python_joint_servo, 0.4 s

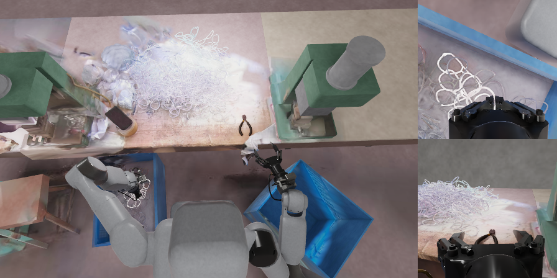R joints -98 65 71 136 38 -34 -27, 415 -310 144, 92 29 -25, 29 -96 -2, 88. L joints -26 -49 138 -88 -75 14 10, 247 407 -322, -17 2 -98, -87 -47 14, 2. Camera 79 -38 1154, 35 -1 -94, -3 -100 0
right.servo_j([-1.711, 1.127, 1.246, 2.369, 0.655, -0.597, -0.464])
right.gripper.move(0.088)
left.servo_j([-0.450, -0.854, 2.409, -1.527, -1.313, 0.246, 0.179])
left.gripper.move(0.002)

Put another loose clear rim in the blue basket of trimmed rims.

left.servo_j([-0.275, -0.881, 2.360, -1.379, -1.317, 0.182, 0.173])
left.gripper.move(0.000)
